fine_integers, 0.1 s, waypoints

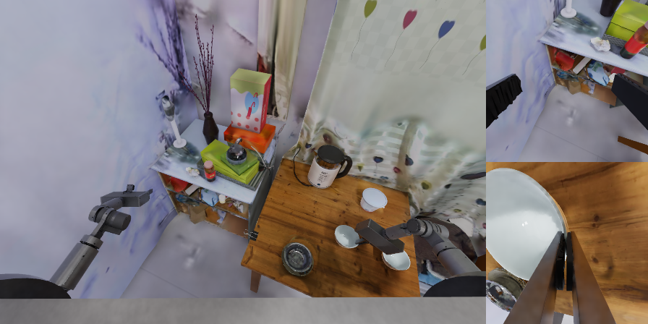R 439 -544 85, 17 25 -96, -54 -79 -30, 2. L 641 514 237, 75 -3 -66, -1 -100 3, 96. Base. Camera 62 0 1104, 66 1 -75, 0 -100 -1
43924,-54362,8543,-27225,8464,-1248,205,64078,51387,23748,28357,-23,12855,9600,0,0,0

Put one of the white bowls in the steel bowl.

43929,-54443,9224,-27230,8458,-1275,0,64079,51381,23745,28356,-23,12854,9600,-3,-5,5
